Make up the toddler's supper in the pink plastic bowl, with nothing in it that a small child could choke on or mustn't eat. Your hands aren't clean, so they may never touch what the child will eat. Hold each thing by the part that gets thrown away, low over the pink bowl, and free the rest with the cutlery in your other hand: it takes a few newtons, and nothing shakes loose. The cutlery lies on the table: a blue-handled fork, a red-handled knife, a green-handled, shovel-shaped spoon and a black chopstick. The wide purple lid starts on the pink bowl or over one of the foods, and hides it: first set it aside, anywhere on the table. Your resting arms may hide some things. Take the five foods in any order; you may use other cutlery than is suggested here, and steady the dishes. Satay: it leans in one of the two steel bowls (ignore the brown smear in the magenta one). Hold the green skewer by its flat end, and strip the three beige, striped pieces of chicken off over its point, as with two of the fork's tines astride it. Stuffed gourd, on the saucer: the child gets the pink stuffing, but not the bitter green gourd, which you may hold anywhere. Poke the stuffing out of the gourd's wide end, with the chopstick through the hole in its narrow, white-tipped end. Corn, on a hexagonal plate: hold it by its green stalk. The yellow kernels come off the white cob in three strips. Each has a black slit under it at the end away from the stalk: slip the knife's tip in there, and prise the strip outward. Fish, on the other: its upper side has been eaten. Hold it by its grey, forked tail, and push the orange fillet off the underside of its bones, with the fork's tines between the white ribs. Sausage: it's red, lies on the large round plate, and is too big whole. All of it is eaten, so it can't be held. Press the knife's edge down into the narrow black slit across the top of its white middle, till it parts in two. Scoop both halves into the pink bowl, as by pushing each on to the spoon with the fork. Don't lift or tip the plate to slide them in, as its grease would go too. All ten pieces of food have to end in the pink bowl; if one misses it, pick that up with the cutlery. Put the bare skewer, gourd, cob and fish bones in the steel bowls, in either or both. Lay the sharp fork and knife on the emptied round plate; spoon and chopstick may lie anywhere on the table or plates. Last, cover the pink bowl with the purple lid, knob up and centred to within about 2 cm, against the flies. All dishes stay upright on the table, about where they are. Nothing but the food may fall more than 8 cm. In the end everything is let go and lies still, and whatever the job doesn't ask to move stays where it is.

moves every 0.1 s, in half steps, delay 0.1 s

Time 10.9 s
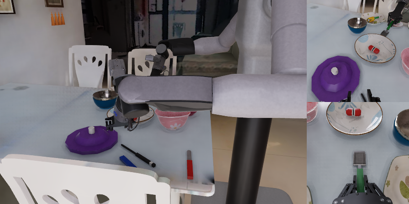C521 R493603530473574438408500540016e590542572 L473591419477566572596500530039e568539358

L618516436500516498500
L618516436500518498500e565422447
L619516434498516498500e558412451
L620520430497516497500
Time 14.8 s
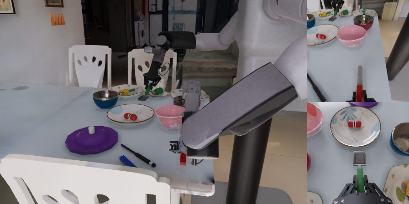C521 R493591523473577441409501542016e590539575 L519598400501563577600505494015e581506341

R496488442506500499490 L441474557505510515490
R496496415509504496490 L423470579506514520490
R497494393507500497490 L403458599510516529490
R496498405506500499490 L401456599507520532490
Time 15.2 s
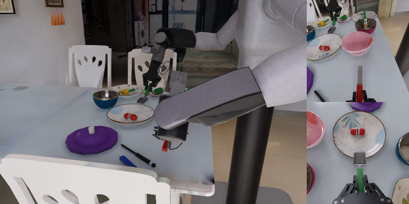C521 R492590510474581447410501544016e585540572 L507594413502562578597517484015e577518345

R496510434 L409460597504524540490
R498518454502498500490 L413460598502526548490e435544543
R498514481 L428466587497528551490e443524535
R500504490 L441472575493528552490
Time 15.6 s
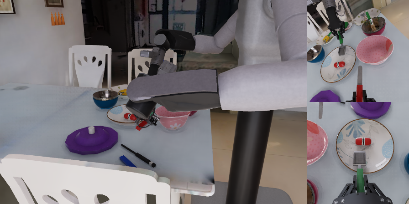C521 R492592499475582449410500544016e581543567 L490588431498562578584544468015e567532354

L455474566493528552490
L464476562493528552490
L470480555493526552490
L474482552493526552490
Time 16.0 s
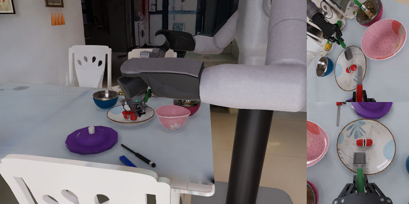C521 R492592498475582449410500544016e580543567 L482585441490566575558565451015e561536359

L479484549491526551490
L480482547491524551489
L480482547491524551500
L482484545491526551500
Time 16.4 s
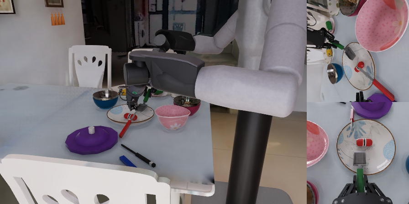C521 R492592498475582449410500544016e580543567 L475583451476565572515575436000e559540363

L500500500500500500500
L500500500500500500500
L486504497493504515500
L501496513501504506500
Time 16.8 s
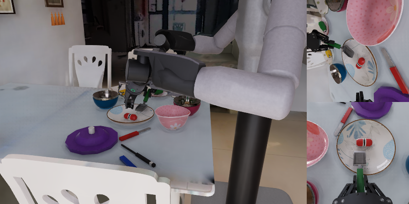C521 R492592498475582449410500544016e580543567 L473582453472565571501574433000e559542365

L503498503
hold
hold
hold
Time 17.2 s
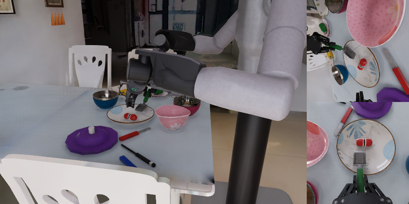C521 R492592498475582449410500544016e580543567 L474582454472564571499574433000e559542365

hold
L498504498500498492536
L499506494499494485536
L501514486496488471528
L504522482497484456509
L499524477494480452500
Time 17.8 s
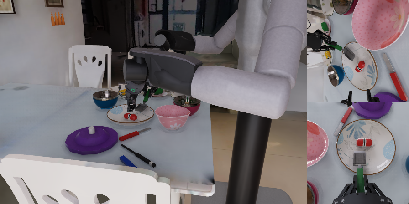C521 R492592498475582449410500544016e580543567 L475584453479569570516573433035e557542366

L499524475495478450500
L501522478495480448500
L499524475495480448500
L499522477495478448500e454472513
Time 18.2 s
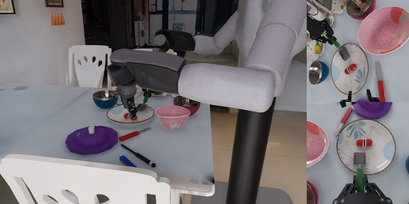C521 R492592498475582449410500544016e580543567 L476589448494575565548560435036e551540368

L501524478495478448500e454468513
L500526471493480449500
L500526473493480447500
L499524475493480449500
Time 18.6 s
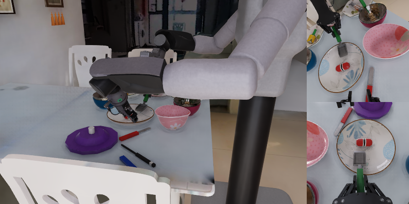C521 R492592498475582449410500544016e580543567 L477593444514575565576534444036e542535371

L497526467490482453500
L497522469491488467500
L496518472490492479500
L496510483492498490500
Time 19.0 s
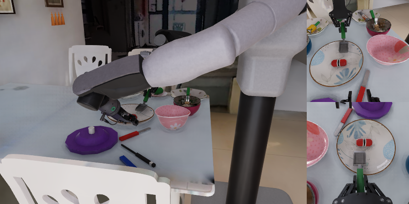C521 R492592498475582449410500544016e580543567 L478597440530568567590504456036e530520376

L498506491494502499500
hold
hold
hold
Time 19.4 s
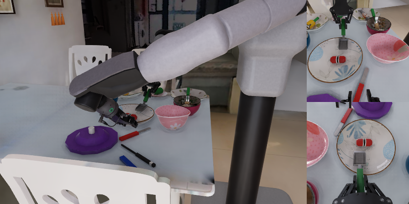C521 R492592498475582449410500544016e580543567 L478598439532569565590500456036e527517379

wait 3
L501512504
L504524509
L509538514
L511544515
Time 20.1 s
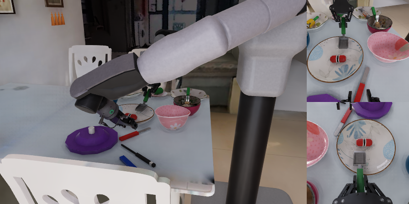C521 R492592498475582449410500544016e580543567 L478601440531569565590501456036e526518380

L508534512
L507522508e492502517
L503510505e492492510
L502506498
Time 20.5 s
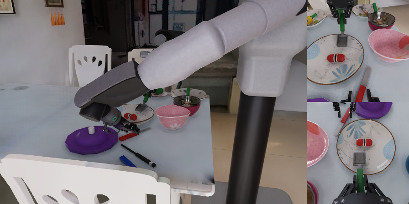C521 R492592498475582449410500544016e580543567 L479606442532569565590500456036e526520383

L500502500500500500464
L500502502500500500464
L500502502500500500477
hold
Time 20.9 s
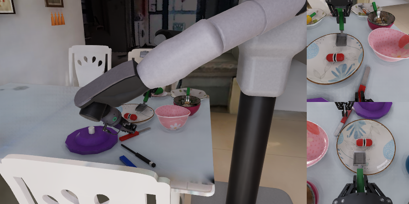C521 R492592498475582449410500544016e580543567 L479607442532569565590501456002e525520384

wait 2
L500496500
L500490500
L500492500500500500536
L498496500500500500536
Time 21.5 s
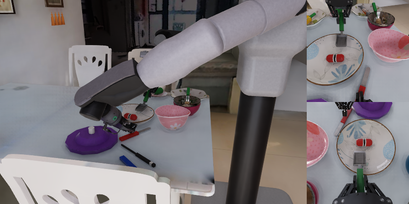C521 R492592498475582449410500544016e580543567 L479606442532569565590500456004e525519383

L500498500500500500528
L500498498500500500509
hold
hold
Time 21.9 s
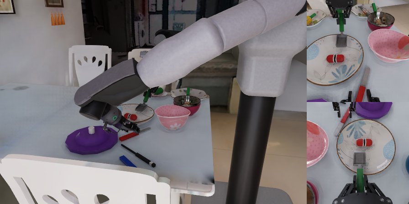C521 R492592498475582449410500544016e580543567 L479606442532569565590500456036e525519383

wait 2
L500508500500498500500
L500516500500494500500
L502518500
L504514499
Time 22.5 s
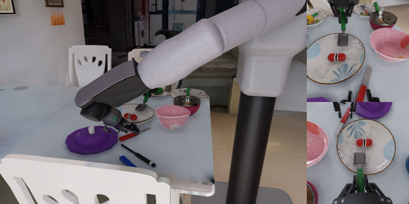C521 R492592498475582449410500544016e580543567 L479607442530569566591501458036e525519383

L502508500e494496509
Le494494507
hold
hold
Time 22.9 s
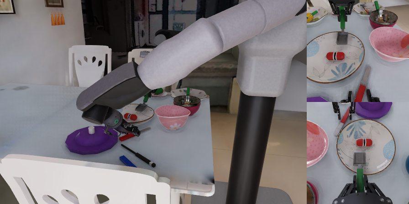C521 R492592498475582449410500544016e580543567 L479609442530569566591500458036e525519384

hold
hold
L498500500500500500464
L498500500500500500464
L500502500500500500477
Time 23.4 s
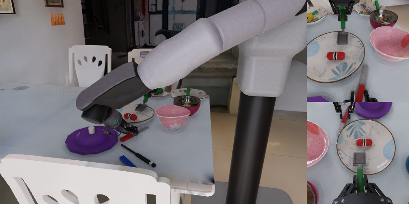C521 R492592498475582449410500544016e580543567 L479609442530569566591500458024e525519384

L502502500500500500485
L502500500500500500485
L502500500500500500485
hold
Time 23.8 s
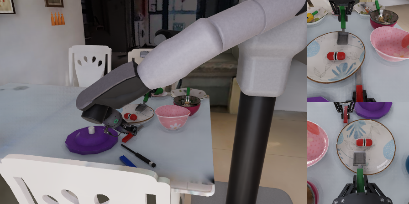C521 R492592498475582449410500544016e580543567 L479609442530569566591501458015e525519384

hold
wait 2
L508496490
L516492481
L522482474
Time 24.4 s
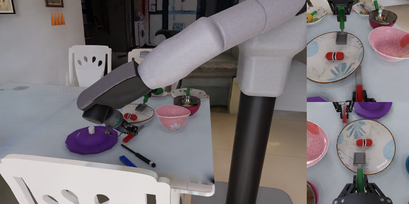C521 R492592498475582449410500544016e580543567 L480608441530569566591501458015e526518382

L524474473
L516452481
L508432492
L499434506501506513490
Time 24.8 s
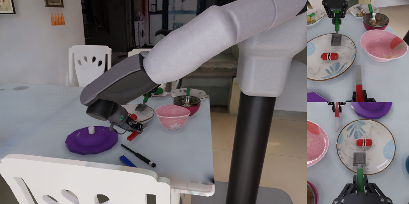C521 R492592498475582449410500544016e580543567 L484602437530569566591500459015e529512373

L494448511501512525490
L489462524502518539490e511456476
L485472532501522549490e513462476
L488476534501526553490
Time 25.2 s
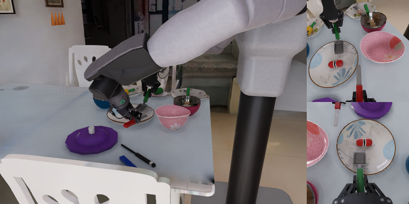C521 R492592498475582449410500544016e580543567 L482593439519575563584520450015e532504367

L488476536503524554490
L488476538503524552490
L488478536501524551490
L486476538501524553490
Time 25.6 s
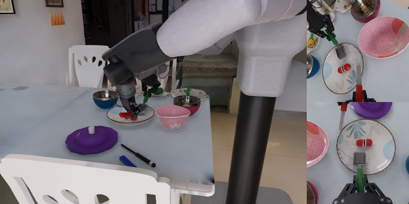C521 R492592498475582449410500544016e580543567 L478590446499580561560549437015e535500362

L486476538503524552490
L486476538503524552490e518514485
L486480534501524551490e517518487
L490482537503522552490
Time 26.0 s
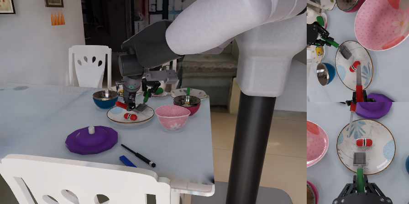C521 R492592498475582449410500544016e580543567 L474585453479575563523566429015e538501360

L490482537503522552490
L492484535501524549490
L491486533500522549490
L494500525500518539490
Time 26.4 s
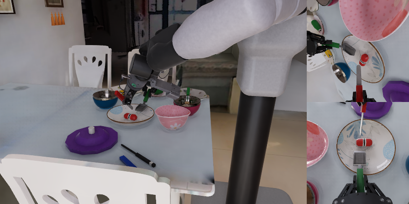C521 R492592498475582449410500544016e580543567 L470581459462562568484568429015e539503359

L499512522500514527490
L500526510499506512490
L502534502
L502524500
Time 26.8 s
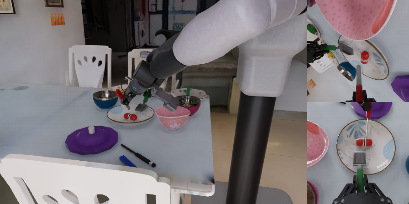C521 R492592498475582449410500544016e580543567 L469583463457555572467564431015e538505360

L502510500
hold
hold
L500508502500500498490
L502514502501502494490
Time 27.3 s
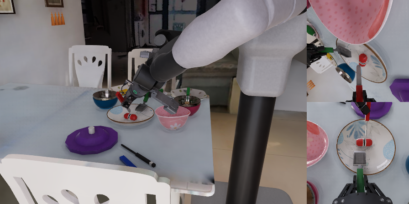C521 R492592498475582449410500544016e580543567 L469585463458556571467564431015e537506361

L502520502
L500522500
L502520500
L502516500
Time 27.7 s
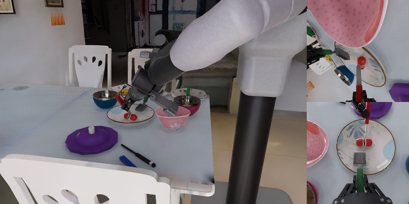C521 R492592498475582449410500544016e580543567 L469588463459556572468565431015e536507362

L502514500
L502514500
L502510500
L502506500
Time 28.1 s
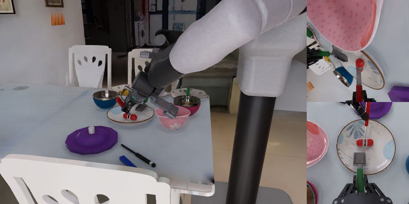C521 R492592498475582449410500544016e580543567 L469590464459556572468565431015e536508363

L500496500
L498488502
L486490507
L473494511
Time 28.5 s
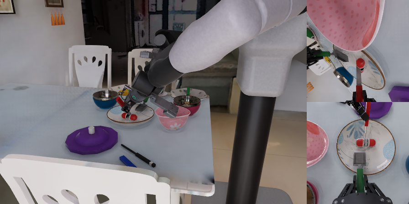C521 R492592498475582449410500544016e580543567 L469590464460556572468565431015e536507363

L470496514
L472494514
L489484506
L502474498
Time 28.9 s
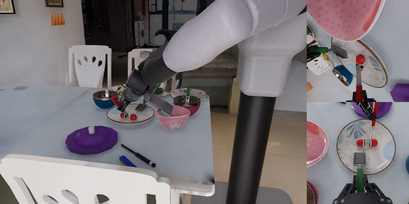C521 R492592498475582449410500544016e580543567 L465589466460557572468565431015e534508365

L517476477
L525480460
L526494446
L526504446
